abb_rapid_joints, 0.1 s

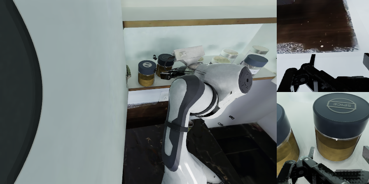R joints -48 -65 22 -119 63 104 140, 393 -150 745, 82 29 -50, 33 -94 0, 87. L joints 0 -62 11 -161 6 127 2, 352 364 395, 47 -2 -88, -2 100 -3, 88. Camera -86 32 1091, 69 -3 -72, -4 -100 0
T_ROB_R: MoveAbsJ [-48.5,-65.2,21.9,-119.0,63.0,104.0,139.5], vmax, fine, tool0;
T_ROB_R: g_MoveTo 87.4;
T_ROB_L: MoveAbsJ [-0.3,-62.4,11.4,-160.8,6.0,127.1,1.8], vmax, fine, tool0;
T_ROB_L: g_MoveTo 87.8;

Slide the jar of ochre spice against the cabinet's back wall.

T_ROB_R: MoveAbsJ [-49.0,-63.7,24.0,-118.5,63.9,106.0,139.2], vmax, fine, tool0;
